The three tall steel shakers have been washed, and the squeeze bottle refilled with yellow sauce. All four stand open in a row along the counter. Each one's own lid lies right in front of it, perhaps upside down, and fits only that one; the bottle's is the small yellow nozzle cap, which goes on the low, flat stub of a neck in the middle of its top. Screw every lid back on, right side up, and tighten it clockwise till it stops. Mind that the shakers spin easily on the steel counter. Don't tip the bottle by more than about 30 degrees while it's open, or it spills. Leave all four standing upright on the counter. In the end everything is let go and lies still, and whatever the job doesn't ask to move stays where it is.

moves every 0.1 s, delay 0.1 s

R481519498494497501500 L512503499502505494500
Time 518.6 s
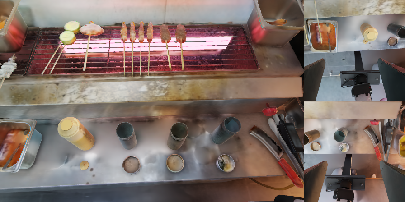C562 R583560306496590544600500509087 L418564300503588547600497499087

R461538496489494502500 L524506497505509489500
R446551495487492502500 L533508498507513485500
R443552495488492501500 L536506499509515483500
R442552494491492499500 L537505501510517483500
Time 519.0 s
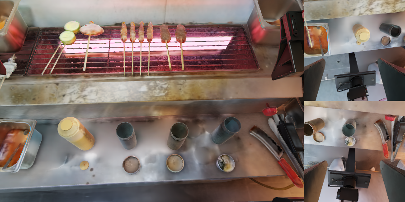C562 R565579305489596527597504523087 L426568300519584551598484490087

R441554494494492498500 L538507501509518482500
R441556492496493497500 L538506501510518482500
R442558491498493497500 L539505500511518482500
R443557490502494497500 L539504499511519482500
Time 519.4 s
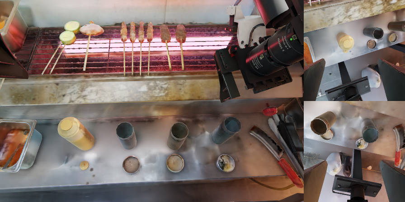C562 R543598303487596524593503538087 L435573302539575554592469475087

R444556489505494497500 L539503497512520482500
R445555486508495498500 L539503497512520482500
R446555484510496499500 L539503495513521482500
R449554479511496501500 L539502494513521482500
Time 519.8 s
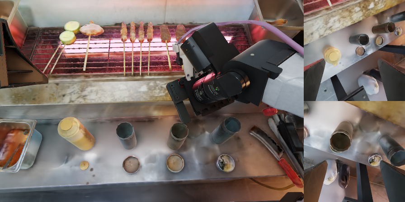C562 R524615299483594531588500548087 L444576303557562554582460460087

R450553477512496503500 L538501492514522482500
R453552472513495504500 L537500491515522483500
R456552468513493505500 L536500489515522483500
R462549462512489506500 L535500487515523483500
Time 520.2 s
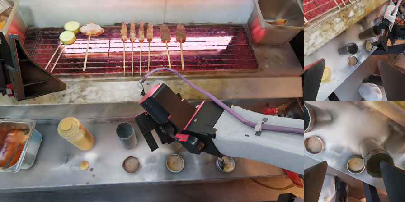C562 R504633290470585543581499558087 L454580304574545550567455441087

R466546458511486506500 L533501486515523484500
R471541456510482505500 L531502485517523484500
R474538456509479504500 L529502484518523485500
R480533464508481503500 L527501481518523486500
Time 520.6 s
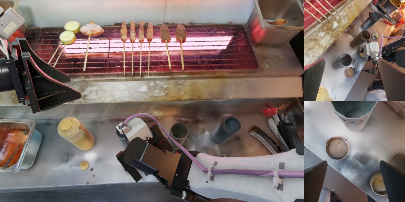C562 R490647275451575544567501574087 L462583303588527540548458423087

R485531472507483502500 L525500480519523488500
R492527488504491501500 L522499480520521490500
R497524500502498500500 L520499482520519491500
R497515503 L514497488517514494500
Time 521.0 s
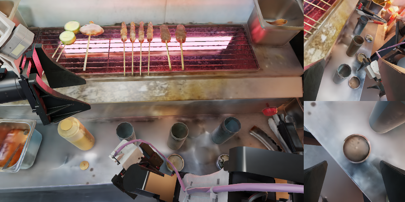C562 R486657269443571542558499581087 L469585300596511526528475407087

R494507503501500502500 L510494492513510497500
R492499503501500504500 L506494494509507498500
R492498503501500503500 L505495495507505498500
R495499501 L504496495505504498500
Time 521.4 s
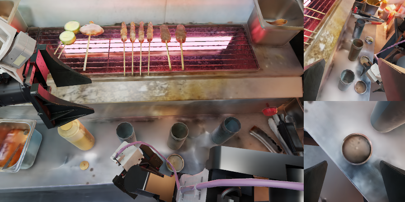C562 R485658269442570542558499581087 L470584300597508523524482404087

R495499501 L504498493502504499500
R495499502 L504497493501504499500
R495499502 L504495495503504499500
R495499501 L503494497504503499500
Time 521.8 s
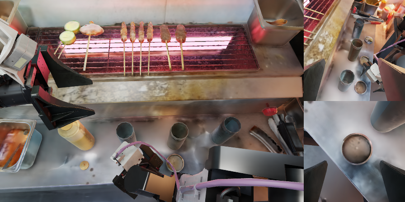C562 R486659269442570542558499581087 L471585299598508521522480404087

R495498501 L501495499503502499500
R495497501 L501496499
R496497502 L500498500
R497498501
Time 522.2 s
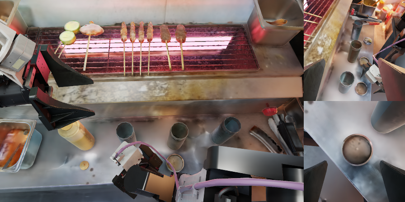C562 R485658269442570542558499581087 L472583298598506519520482404087

R498499500
hold
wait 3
R501510504
R501519508500500499500
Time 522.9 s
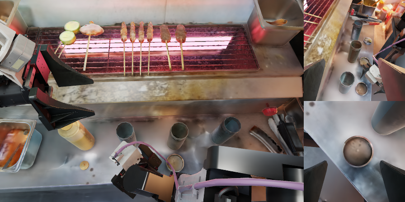C562 R483658270440568542558500582087 L472583298598506519520483404087

R501525509
R499524510
R495519509
R495518508
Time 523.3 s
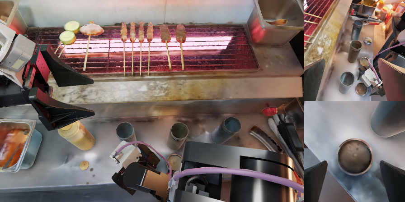C562 R483666273442569543558499581087 L472583298598506519520483404087

R498514506
R500510504
R501504502
R501502502
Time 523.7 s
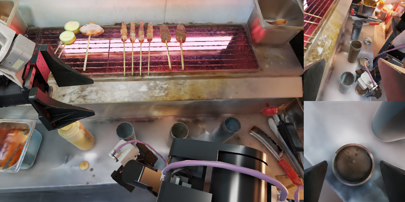C562 R482670274442569543558498581087 L472583298598506519520483404087

R501502501
R501501501
R502502501
R502502501
R502502500
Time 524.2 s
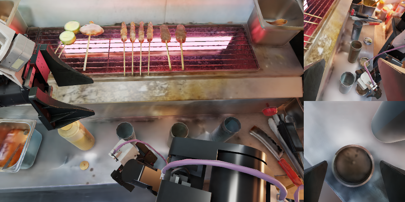C562 R482670274442569542558499582087 L472583298598506519520483403087

R502501500
hold
hold
hold
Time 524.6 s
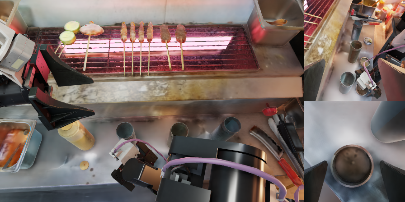C562 R482670274442570542558499582087 L472583298598506519520483403087

hold
R501500499500500500482 L500503498499499500500
R501500499500500500482 L499506496497499501500
R501501499500500500470 L499509493495498501500
